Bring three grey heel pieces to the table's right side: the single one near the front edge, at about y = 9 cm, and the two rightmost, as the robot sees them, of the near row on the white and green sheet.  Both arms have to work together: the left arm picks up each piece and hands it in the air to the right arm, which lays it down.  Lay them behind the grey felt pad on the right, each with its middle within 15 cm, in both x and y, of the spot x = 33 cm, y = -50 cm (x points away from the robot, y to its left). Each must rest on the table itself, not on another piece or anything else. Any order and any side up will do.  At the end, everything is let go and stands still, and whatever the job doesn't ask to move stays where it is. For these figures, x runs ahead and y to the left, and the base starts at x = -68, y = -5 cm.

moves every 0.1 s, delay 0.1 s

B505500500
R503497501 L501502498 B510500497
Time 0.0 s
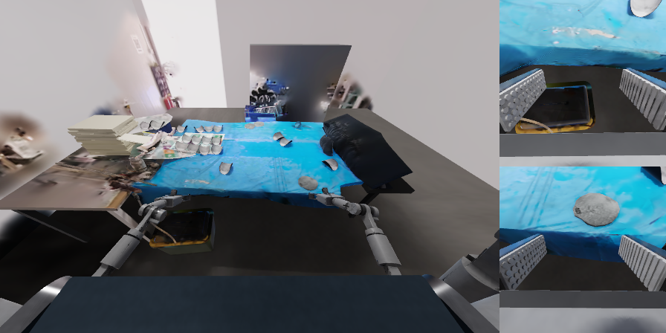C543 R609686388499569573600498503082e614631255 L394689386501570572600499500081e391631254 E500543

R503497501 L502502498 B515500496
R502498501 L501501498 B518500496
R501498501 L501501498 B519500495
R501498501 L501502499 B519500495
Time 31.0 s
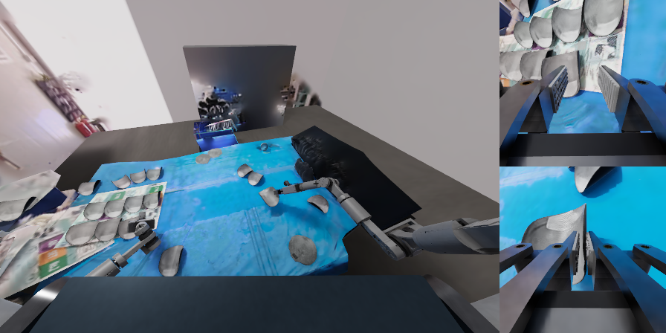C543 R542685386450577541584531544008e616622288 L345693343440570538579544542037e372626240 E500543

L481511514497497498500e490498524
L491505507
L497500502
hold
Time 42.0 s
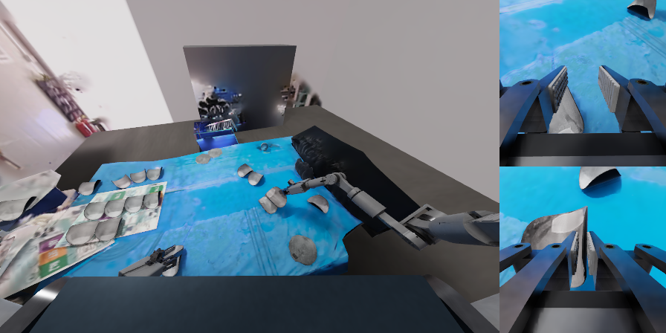C543 R553681386454579540578514561010e631614293 L414683303532567567594488467037e335590213 E500543

R551505523496515502491 L472505492486480490500
R536503517497511501491e502500499 L465510489486480490500
R524502511498507501491e499501499 L458514485487481490500
R511501506499504501491 L456519482492488494500
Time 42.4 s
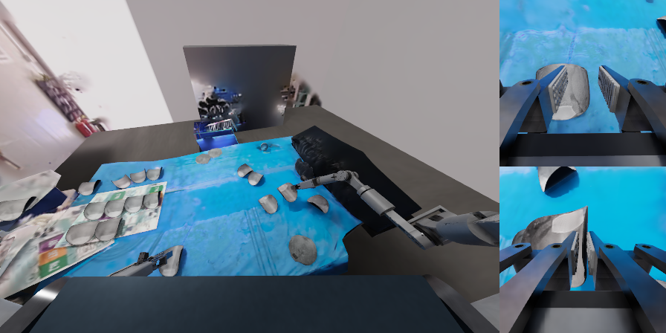C543 R572682396460580544588519543010e635613292 L399687298524577560594467505037e334584208 E500543

R503500501 L455523481496494498500
L465519484498498500500
L477512490e525503471
L488506495e517504482
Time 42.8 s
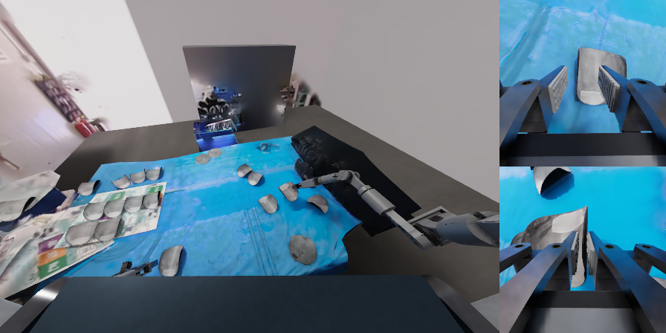C543 R573683396461580544588520542010e635613292 L386694292523578558593465510037e337580199 E500543

L495502499
hold
hold
hold
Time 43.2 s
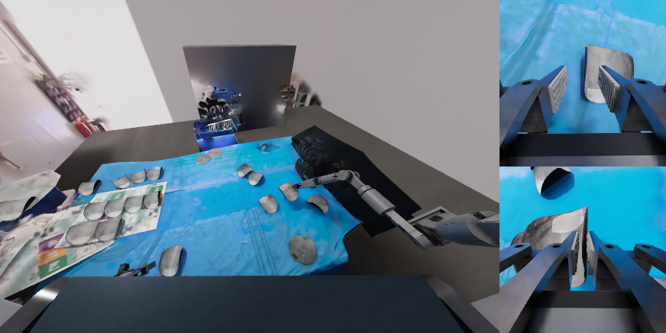C543 R573683396461580544589520542010e635613292 L383696291523579558593466510037e343582194 E500543

R500508501 L502503502503499500500
R500516501500499500491 L504505504506499501500
R500529500498498500491 L506515509507497502500
R499538500498498500491 L508523513507497501500
R498534500498498500491 L509521513505497500500
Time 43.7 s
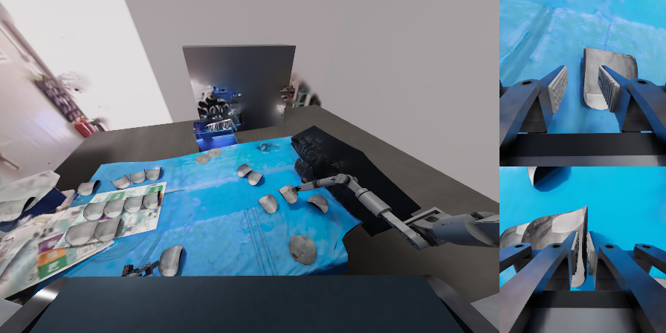C543 R575695396461582542588520543010e631614292 L387701294521573565594466508037e362592186 E500543

R498527500 L504518511502497500500
R500521501 L505514508e506513509
R499516500499499500491 L504511508
R500508500 L503505504
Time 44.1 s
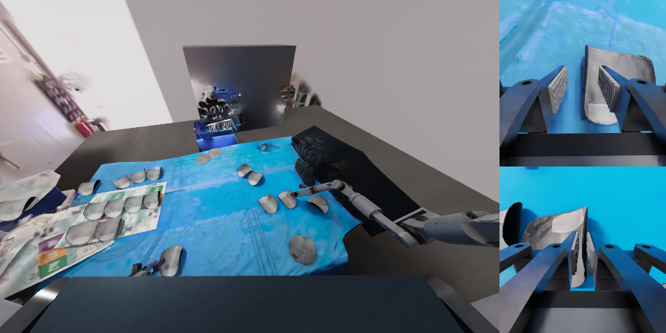C543 R574704395460582540587521545010e627615294 L388707298519572567594466510037e374600186 E500543

hold
hold
hold
R500500500500500500530 L500500500500500500462
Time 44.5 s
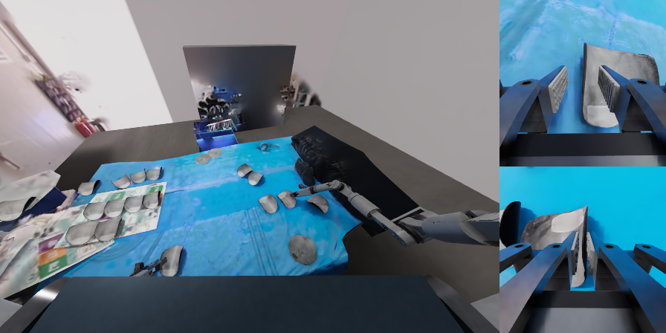C543 R574705396459582540587521545010e626615295 L388708298519572567594466510037e374601187 E500543

R500500500500500500530 L500500500500500500462
R500500500500500500526 L500500500500500500474
R500500500500500500508 L499500500500500500485
L499500500500500500486
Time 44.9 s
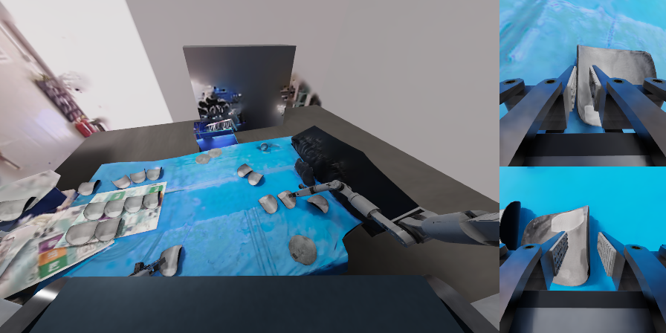C543 R574705395459582540587521545037e626615295 L389708299519572567594466509014e374601187 E500543

L500500500500500500486
hold
R501493499 L501494500
R502486497 L502487501
R505473496 L505475501
R507464494 L507465501
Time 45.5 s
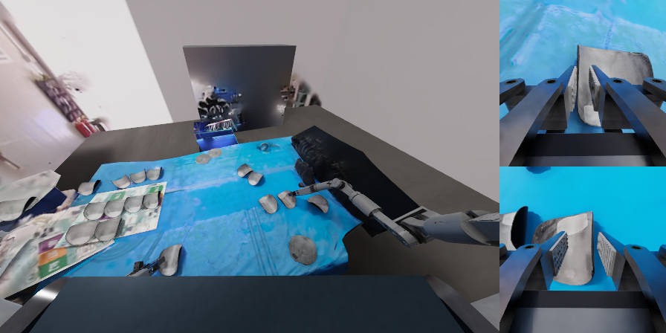C543 R573700395459582540586522545037e628614294 L389704299519572567594466510014e368598189 E500543

R507454489501498499500 L518459511500508500490
R505444486501496499500 L532460517499515500490
R492445480503489498500 L542469527499522500490
R479451474505483497500 L548480533499525499490
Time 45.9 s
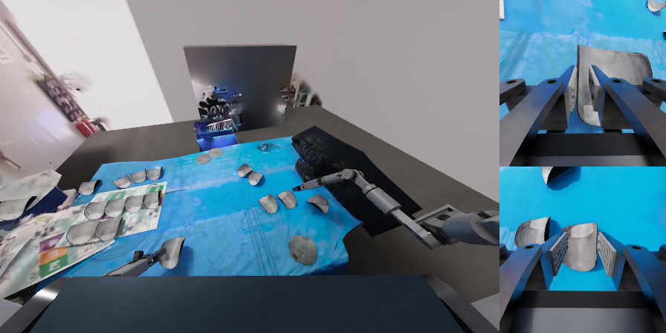C543 R574681392457582539584520551037e640612293 L398690305527572564594466499013e340589205 E500543

R467467470506478496500 L548487540499526500490
R458481469507475496500 L548491541500527500490
R455489469506475497500e491501507 L547492543500528500490e492493608
R454493468506475497500e487503509 L547493543500527500490
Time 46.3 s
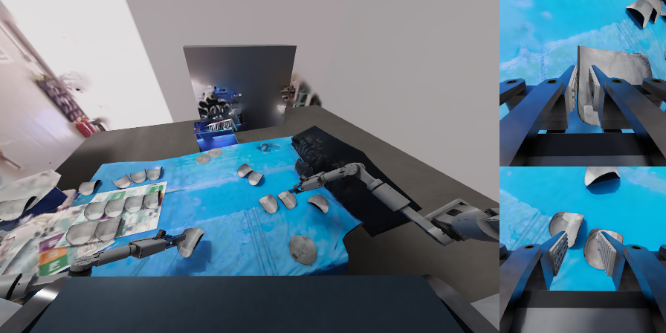C543 R560667377451582530564511576037e644606293 L419684319550573546586465463013e323584250 E500543

R451491470506475497500 L548492545501526499490
R452492469506474497500 L547492544501526500490
R452491471507474497500 L546491545501526500490
R452492470506475496500 L547492544500527500490
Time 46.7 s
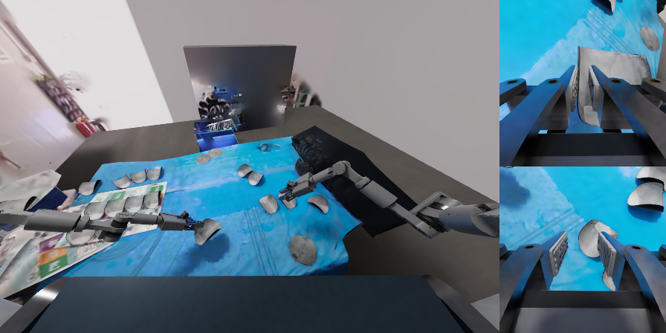C543 R540664364445582517530500595037e637606299 L439682335564573522565463434012e331577293 E500543

R451491470506474497500 L543493541500524501490
R451490470507474497500 L540493538501522500490
R448492469506476497500 L529495526501516500490
R446494470506477497500 L520496518501510500490
